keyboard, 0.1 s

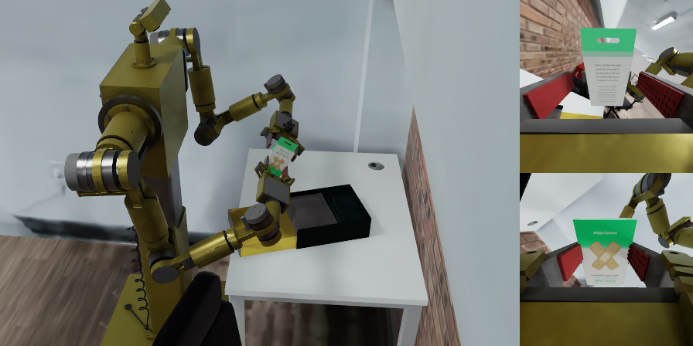R 50 1053 1585, 6 0 100, -87 -50 5, 58. L 68 1031 1621, -9 3 -100, -86 -51 6, 83. Camera 1324, 0 56 83, 100 0 0

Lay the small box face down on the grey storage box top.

R> x3
